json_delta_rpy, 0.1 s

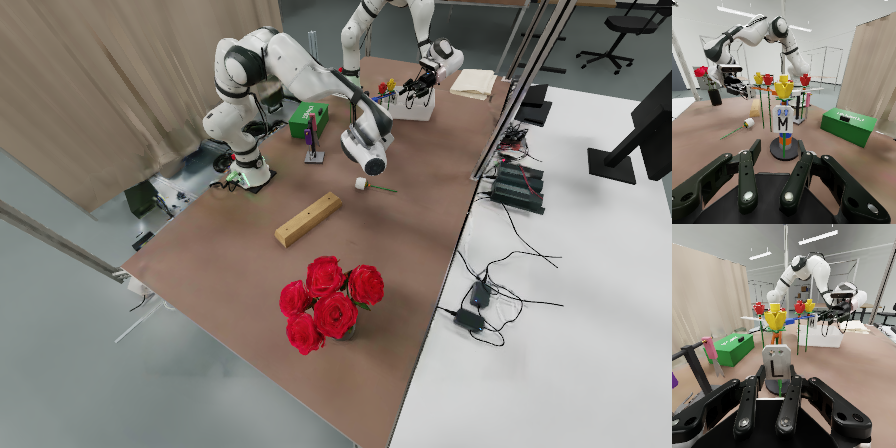R 485 -236 243, -45 85 -27, 88 47 0, 43. L 508 145 241, -48 -84 -27, -87 49 1, 62. Camera 871 -1132 882, -33 50 -80, 86 50 -5

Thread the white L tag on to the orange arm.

{"right": {"position": {"x": -1.1, "y": 1.7, "z": -0.1}, "grip": 0.03}, "left": {"position": {"x": -0.3, "y": -0.4, "z": 0.0}}}
